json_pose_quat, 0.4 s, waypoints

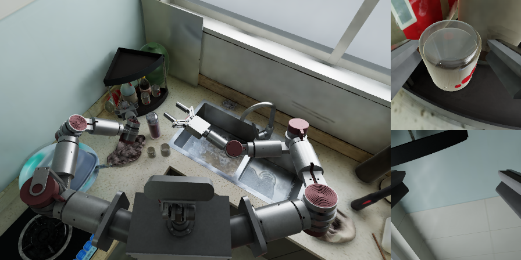R 493 93 312, 54 83 13, -83 50 26, 82. L 687 396 65, 73 38 -57, 47 -88 1, 63. Camera -192 -30 1200, 54 0 -84, 4 -100 2
{"right": {"position": [0.493, 0.093, 0.312], "rotation": [0.609, -0.236, 0.615, 0.442], "gripper": 0.082}, "left": {"position": [0.687, 0.396, 0.065], "rotation": [0.109, -0.858, -0.217, -0.453], "gripper": 0.063}}

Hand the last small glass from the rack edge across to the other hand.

{"right": {"gripper": 0.083}, "left": {"position": [0.691, 0.400, 0.065], "rotation": [0.111, -0.860, -0.222, -0.446], "gripper": 0.045}}
